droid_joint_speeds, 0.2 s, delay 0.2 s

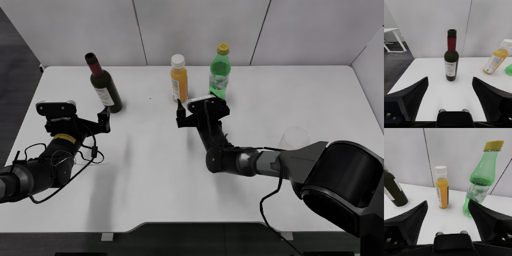R joints 50 126 -65 47 -47 -26, 430 28 134, 93 29 -23, 29 -96 -1, 90. L joints 2 85 -22 0 -37 0, 373 317 160, 92 2 -40, 1 -100 -2, 99. Camera 22 36 683, 50 0 -87, 1 -100 0

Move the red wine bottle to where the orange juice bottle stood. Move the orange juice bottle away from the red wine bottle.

[0.01, 0.17, -0.27, 0.11, 0.01, -0.12, 0.10, 0.00, 0.18, -0.11, 0.01, -0.12, -0.05, 0.00]
